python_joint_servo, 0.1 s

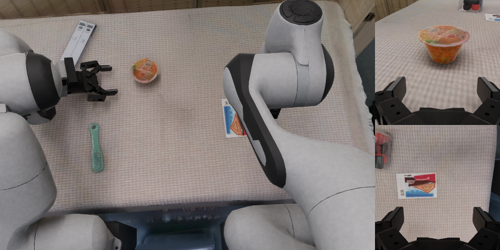R joints 0 -40 0 -155 -1 112 45, 322 -255 296, -3 -2 -100, -100 0 3, 85. L joints 3 40 13 -120 -85 102 114, 537 189 35, 22 -90 -37, -97 -23 0, 85. Camera -24 -49 1087, 34 -1 -94, -5 -100 -1
right.servo_j([-0.004, -0.701, 0.001, -2.697, -0.014, 1.962, 0.786])
right.gripper.move(0.085)
left.servo_j([0.054, 0.699, 0.235, -2.097, -1.487, 1.787, 1.985])
left.gripper.move(0.085)

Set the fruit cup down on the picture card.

left.servo_j([0.050, 0.698, 0.231, -2.098, -1.493, 1.792, 1.985])
